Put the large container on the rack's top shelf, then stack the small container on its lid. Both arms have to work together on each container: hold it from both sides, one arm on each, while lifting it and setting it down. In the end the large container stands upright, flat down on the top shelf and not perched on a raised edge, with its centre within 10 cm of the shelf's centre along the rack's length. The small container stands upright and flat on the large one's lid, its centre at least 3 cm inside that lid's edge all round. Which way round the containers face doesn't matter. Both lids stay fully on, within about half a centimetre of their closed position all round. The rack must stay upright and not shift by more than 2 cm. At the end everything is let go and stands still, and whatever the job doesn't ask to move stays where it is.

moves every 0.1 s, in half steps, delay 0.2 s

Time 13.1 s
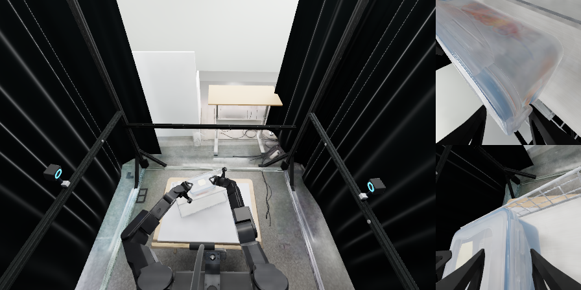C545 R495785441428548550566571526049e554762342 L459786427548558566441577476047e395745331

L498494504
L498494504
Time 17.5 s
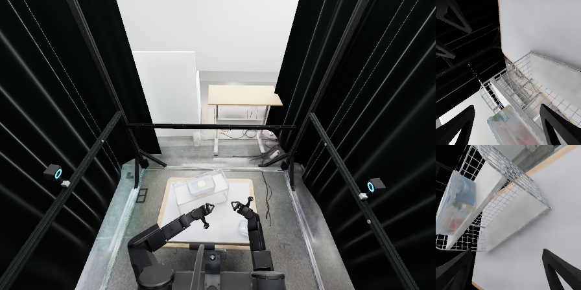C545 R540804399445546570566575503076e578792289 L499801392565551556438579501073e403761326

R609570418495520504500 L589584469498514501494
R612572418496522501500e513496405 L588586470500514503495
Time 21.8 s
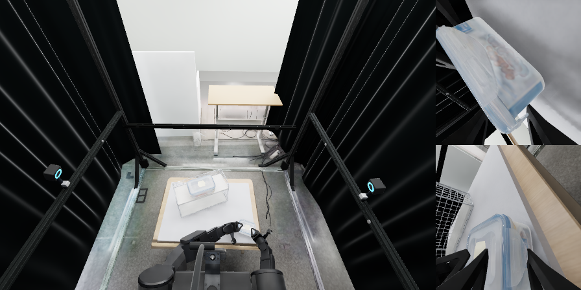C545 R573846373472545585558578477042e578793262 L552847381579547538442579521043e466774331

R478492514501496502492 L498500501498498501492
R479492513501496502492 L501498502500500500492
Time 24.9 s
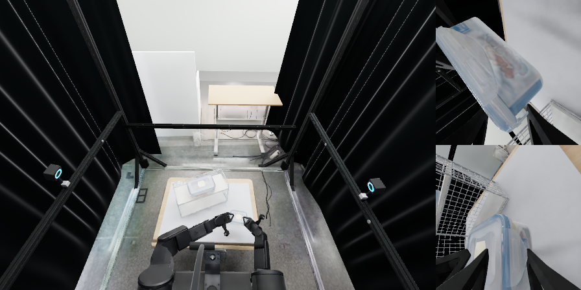C545 R554819384458548577561578485041e574795270 L532820389570551550438578509043e433770333

R428384548510484502500 L438386529506486495500
R430386547508482503500 L437388528505484496500
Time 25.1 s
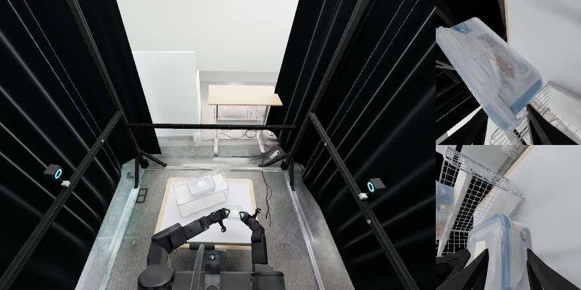C545 R547809389453548574562578489041e573795277 L524810393567551554437578505043e426767333

R430386547507482502500 L435388529505484496500
R429388550508484501500 L435390532506486495500
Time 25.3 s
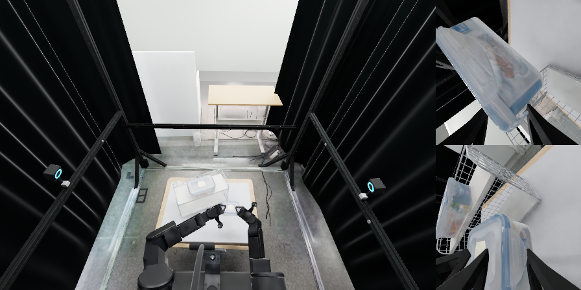C545 R540800394448548571562578493041e571794285 L517801396563551559437578501043e420764333

R425392551508482503500e467474594 L434394533505486496500
R419408556505480503500 L427408538503484497500
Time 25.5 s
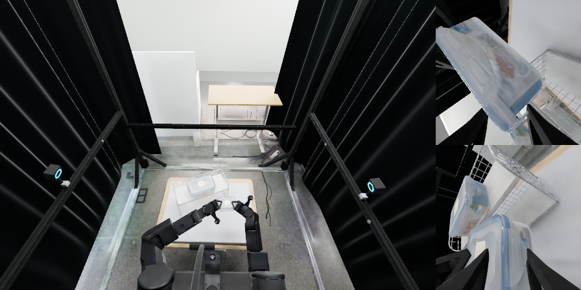C545 R532790399444547568562578497041e570792294 L509791399560550563437578498043e414761334

R413422564503480503500 L421420546504480499500
R406448572501478502500 L416438556503478497500
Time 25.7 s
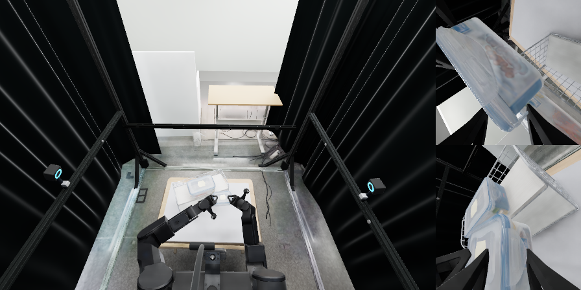C545 R525780404439546565562578503040e567790304 L502781403556549566438578495043e410757334

R406464578500478503500 L413454561503478497500
R404492582495478504500 L412478567499478498500
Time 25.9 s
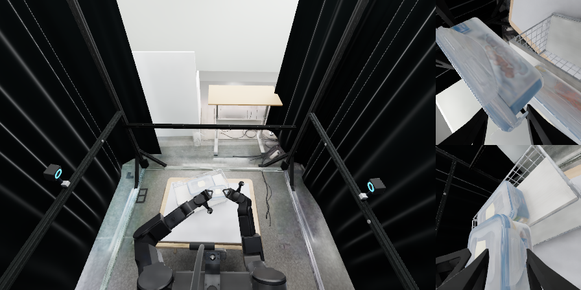C545 R516772411435545561562578509040e563785314 L493773409551548571439579491043e406753334

R405506586494480502500 L413492571499478498500
R416522577491482502500e476422583 L425508566497482500500
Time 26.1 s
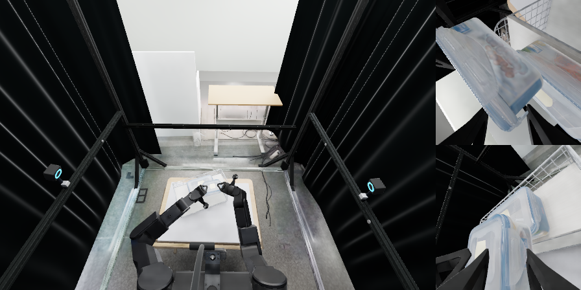C545 R507768420430544556561578515040e560779324 L484769415546547576440579487043e403751334

R426530568491484502500e480420575 L434516559497484500500
R451532547492488499500 L458518543499488498500
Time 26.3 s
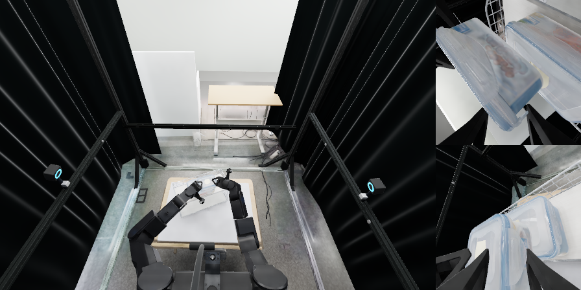C545 R497767428426543552560578520040e557771333 L475769422540547579441579483043e401749334

R463528534491494502500 L471512530499492498500
R482520516493498504500 L489504518
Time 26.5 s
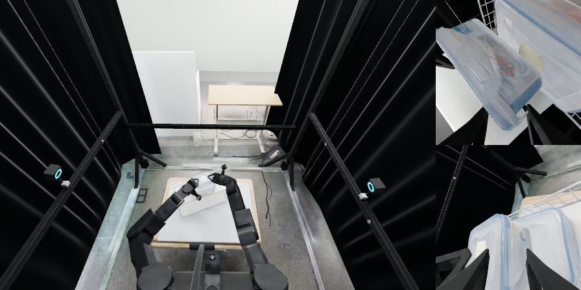C545 R491769435424544547559577523040e555764340 L469770427536547580442579480043e400748334

R494512502494500505500 L501498507
R500504500497502505500 L507494502
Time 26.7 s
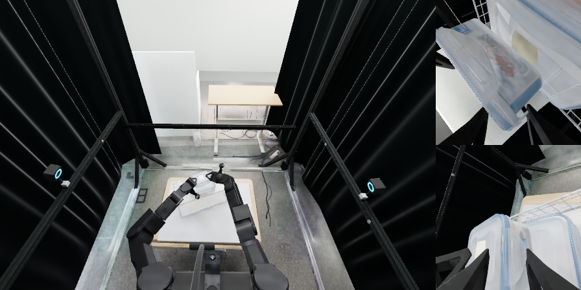C545 R488771438423545545559577523040e553759344 L466772430534548581443579478043e400748334

L508494501
R502504499 L508494501
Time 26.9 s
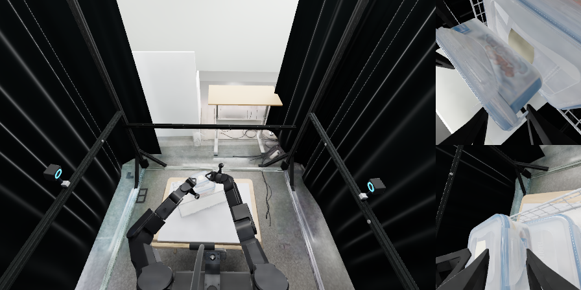C545 R487771438423546544559577523040e553759344 L466773430534548581443579477043e400748334

L507494502
R502504499498500504504 L508496501
L508498501
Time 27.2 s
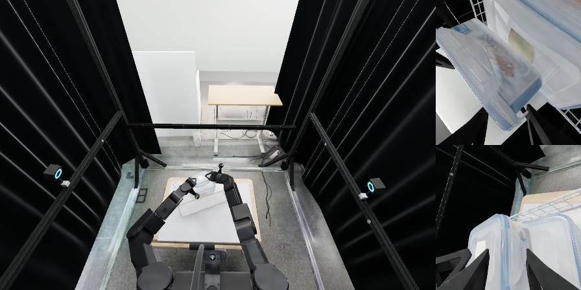C545 R487771438423546544559578523040e553759344 L466773430534548581443579477043e400748334

R500504497 L507498499
R500504497 L507498499
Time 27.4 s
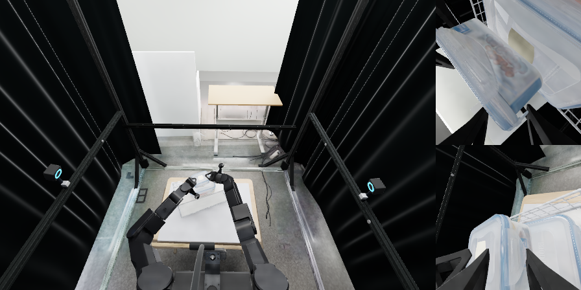C545 R487771438422545544558578522040e553759344 L466773430534548581443579477043e400748334

R500504497 L507498499
L507498499
L506498500
L506498500
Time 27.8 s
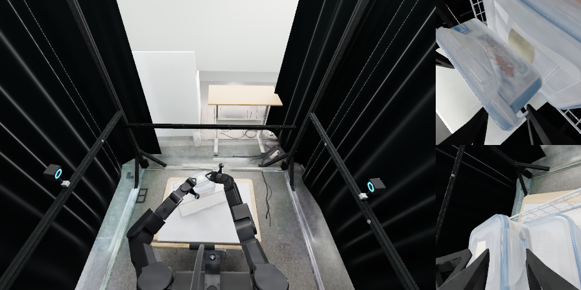C545 R487771438422545544558578522039e553759344 L466773430534548581443579477043e401748334

L506500498
L506502498
L506500500
L506498500
L504500499
L504500499
L504500499
R502508499 L506506498
R502516496 L505514496
R503524492 L505518496
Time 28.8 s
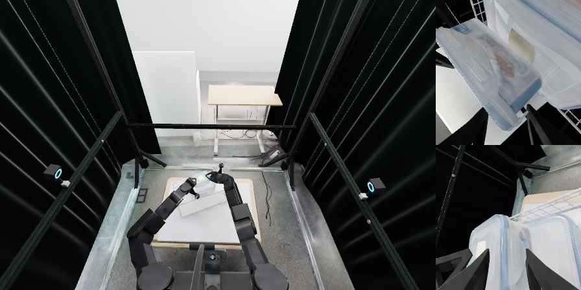C545 R487771438422544544557579522039e553759344 L466773430534548581443579477043e401748334

R505534490 L503522495
R505536490 L503524495
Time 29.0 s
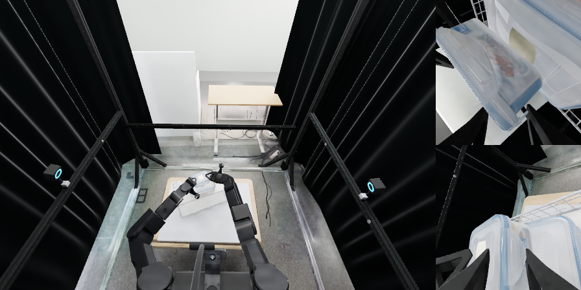C545 R487771438422543545557579523039e553759344 L466773430534548581443579477043e401748334

R503536495 L502524499
R503534495e514498501 L503522500
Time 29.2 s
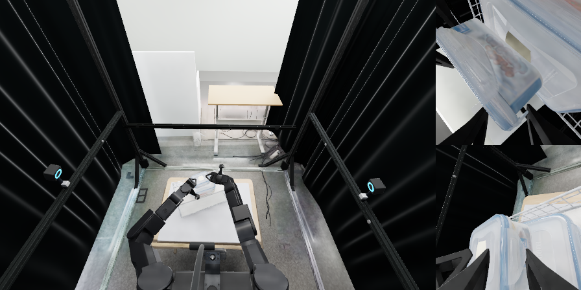C545 R488773438422543545557579523039e553760343 L466775430534548581443579477043e401749333

R503534495e517496501 L503522500
R505528493498498491514 L506514498498500501514
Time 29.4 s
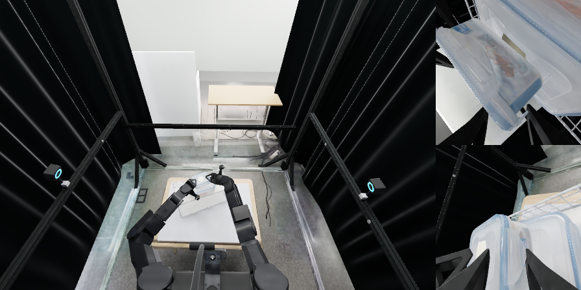C545 R488775438421542545556580523039e553760343 L466776430534547581443579478043e401749333

R502518496498498494505 L503506497
R506510500499502496517 L503498500502500499517
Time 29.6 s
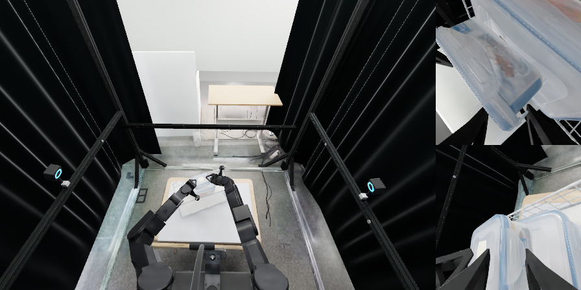C545 R488776437421542545556580523041e555760343 L466778430534548581443579477045e401750333

R510510502497504497514 L493496501502500499509
R510510502499502496509 L490498501500498500505
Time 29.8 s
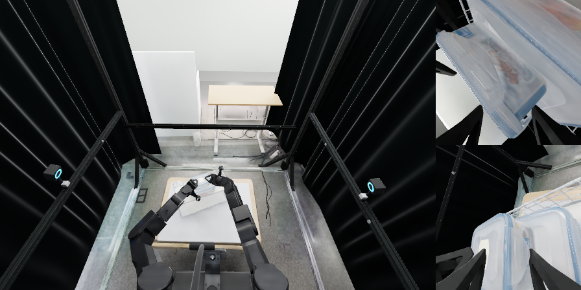C545 R487777437421543543556579524049e555760343 L467779429534548581443579477057e402750333

R510512502 L486500502
R511514504 L487498503
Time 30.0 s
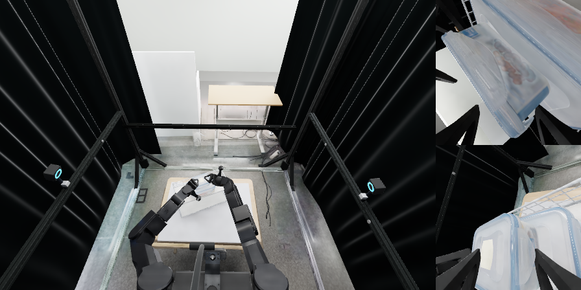C545 R487777437421543544556579524060e555760343 L468778429535548581443579478063e402750333

R511514504 L487498500
R513514502 L487500500
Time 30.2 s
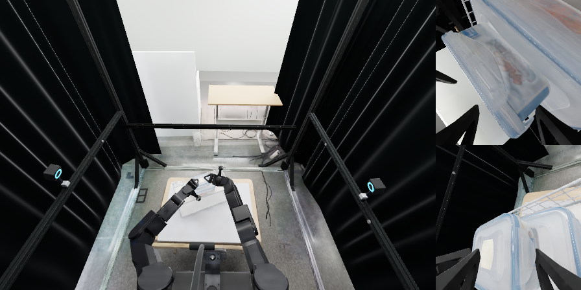C545 R486777436421543543556579524060e555760343 L468778429535548581443579478063e402750333

R519504507 L485494497
R528498511 L478490493
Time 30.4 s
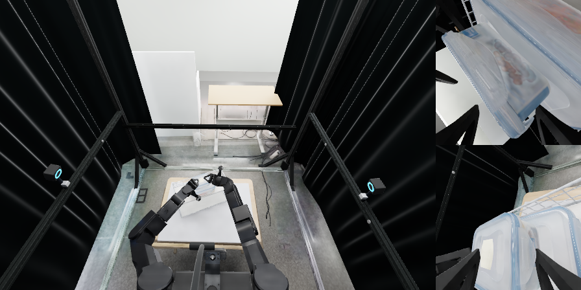C545 R486777436421543543556579524060e555760344 L468778429535548581443579478064e402750333

R536496514 L467486489
R545494519 L463488487
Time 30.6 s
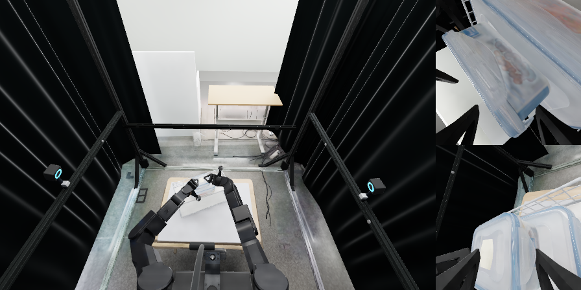C545 R486777436421543543556579524060e555760344 L468778429535548581443579478064e401750333

R558486524 L466486487
R559480526500506500500 L468482488
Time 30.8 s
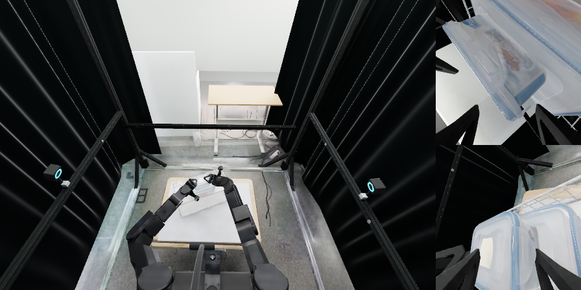C545 R487777436420544542556579524060e555759344 L464777428534548581443579478064e399749332

R555480503 L482476473
R553480482e548522480 L498478457
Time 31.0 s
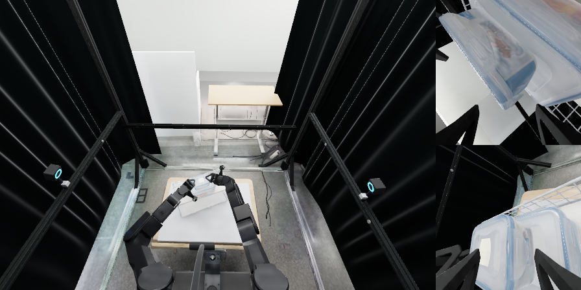C545 R490776437421544542557579524060e557758344 L461776427534548581443579478064e397749330

R562468455504504502500e562544458 L511472430
R573476435503502495500 L516464410
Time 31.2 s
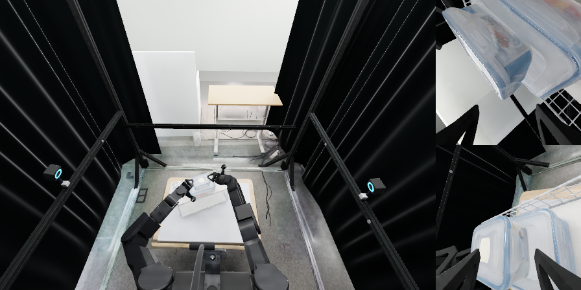C545 R493773437421544542556580522060e559759344 L460774424534548581443579477064e394748328

R572466428506502498500 L512454403504504499500
R572454431508502501500 L512450403504504499500
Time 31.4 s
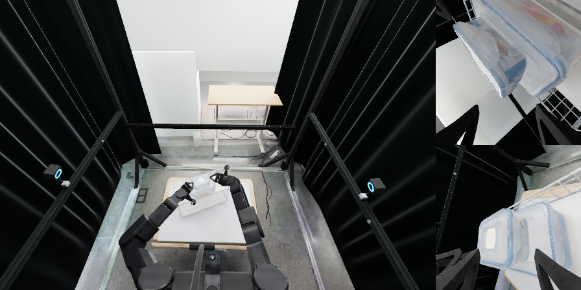C545 R498771431421545542556580521060e564763340 L460773417533549580443578475064e392749325

R567454449508502501500 L514458420504504499500
R556466460506502500500 L512466440504504499500
